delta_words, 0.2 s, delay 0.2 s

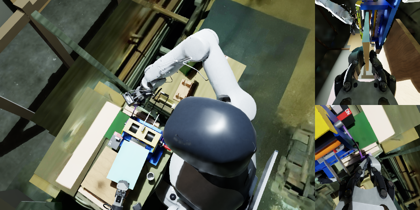R -129 1162 389, -49 82 -30, -53 0 85, 0. L -173 1184 -45, 26 0 97, 0 100 0, 13. Camera 1337, 0 95 31, 100 0 0

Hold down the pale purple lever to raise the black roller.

R right 2 down 19 away 4 tipaway 0 L left 2 down 7 away 26 tipaway 1 cw 3 close 13
